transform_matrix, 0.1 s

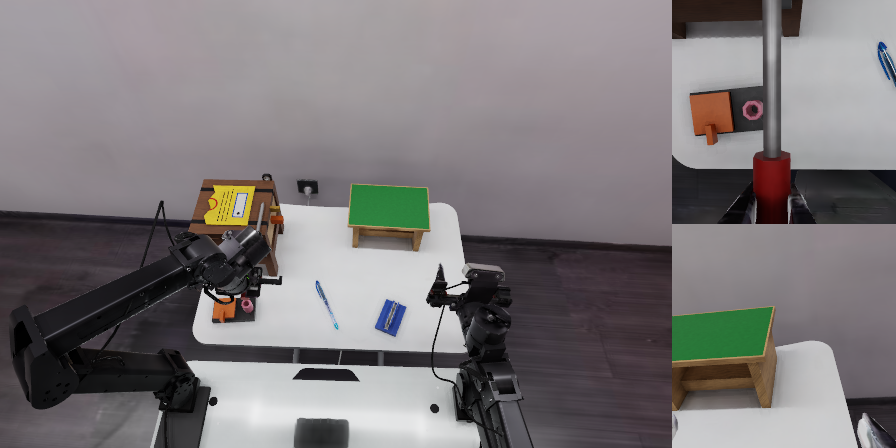R 242 -289 217, 98 4 -19, 1 -99 -13, 88. L 198 171 217, 34 0 -94, -2 -100 -1, 17. Camera -185 -49 1007, 57 4 -82, 3 -100 -2
right matrix: 0.194 0.010 0.981 0.242 -0.129 -0.991 0.036 -0.289 0.972 -0.134 -0.191 0.217; gripper: 0.088
left matrix: 0.942 -0.024 0.336 0.198 -0.027 -1.000 0.004 0.171 0.336 -0.013 -0.942 0.217; gripper: 0.017

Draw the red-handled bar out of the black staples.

left matrix: 0.943 0.003 0.334 0.147 -0.004 -1.000 0.020 0.175 0.334 -0.020 -0.942 0.217; gripper: 0.000
